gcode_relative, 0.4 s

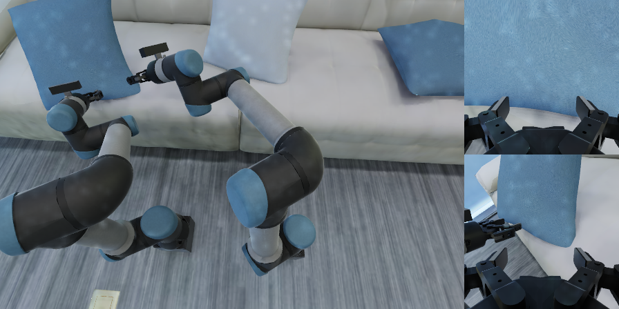R 465 355 586, 31 78 -54, 77 -54 -35, 85. L 461 616 476, 79 31 -53, 37 -93 0, 85. Camera -156 -19 1214, 46 3 -89, 6 -100 0

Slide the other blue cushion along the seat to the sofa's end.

T2 G91 G1 X24.0 Y10.5 Z-14.5
